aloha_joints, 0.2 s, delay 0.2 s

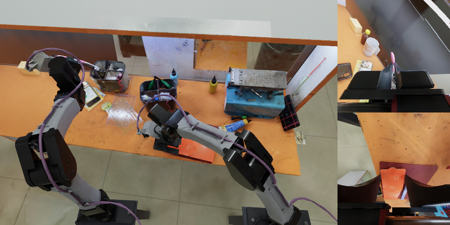R joints 54 132 105 -51 -8 -28, 271 68 22, 2 26 -97, 99 -13 -2, 72. L joints 14 104 74 25 -22 -41, 535 486 262, 81 59 -9, 50 -60 63, 6. Camera -2 4 854, 45 10 -89, 6 -99 -8
[0.237, 1.808, 1.286, 0.432, -0.387, -0.716, 0.06, 0.935, 2.296, 1.838, -0.887, -0.140, -0.488, 0.83]

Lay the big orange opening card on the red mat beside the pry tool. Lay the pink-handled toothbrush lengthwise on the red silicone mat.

[0.237, 1.808, 1.286, 0.432, -0.387, -0.716, 0.00, 0.935, 2.296, 1.838, -0.887, -0.140, -0.488, 0.96]
